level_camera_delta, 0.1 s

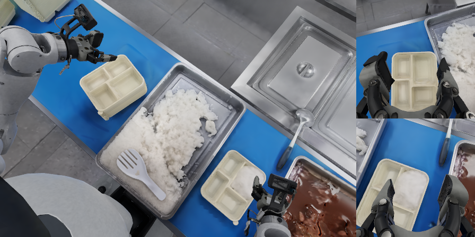R 309 727 -10, 27 62 74, 94 -3 -33, 78. L -239 596 427, 64 62 46, 59 -2 -81, 77. Camera 902, 0 96 29, 100 0 0

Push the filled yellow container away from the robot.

R488510503492485498472 L471541488493500511467
